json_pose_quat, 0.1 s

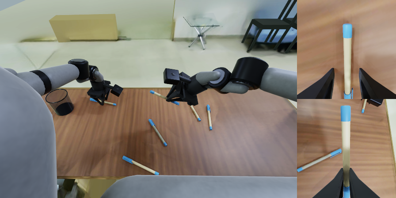R 437 -10 161, 18 64 -74, 97 1 25, 8. L 562 288 14, -1 0 -100, -97 26 1, 35. Base. Camera 66 61 538, 70 1 -72, 1 -100 0
{"right": {"position": [0.437, -0.010, 0.161], "rotation": [0.157, -0.627, -0.692, -0.321], "gripper": 0.008}, "left": {"position": [0.562, 0.288, 0.014], "rotation": [0.004, 0.608, -0.794, -0.002], "gripper": 0.035}, "base": [0.000, 0.000, 0.000]}

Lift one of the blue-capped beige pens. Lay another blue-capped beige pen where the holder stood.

{"right": {"position": [0.438, -0.010, 0.163], "rotation": [0.156, -0.625, -0.692, -0.325], "gripper": 0.000}, "left": {"position": [0.562, 0.289, 0.014], "rotation": [0.003, 0.608, -0.794, -0.002], "gripper": 0.036}}
